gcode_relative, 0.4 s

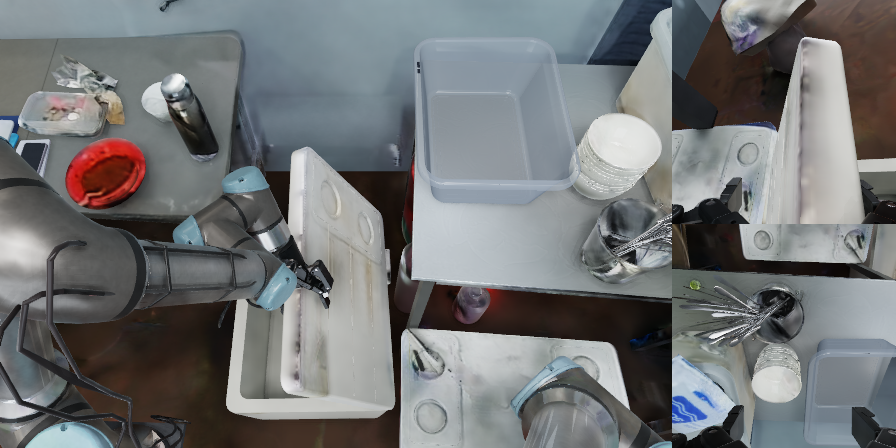R 371 -463 1218, 48 -2 -87, 2 100 -1, 88. L 309 114 762, -52 -33 -78, -9 94 -34, 87. Camera 6 -1 1728, 46 6 -89, 3 -100 -5

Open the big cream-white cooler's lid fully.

T2 G91 G1 X1.5 Y-21.2 Z8.5 A1.7 B-1.7 C0.4 S87.6
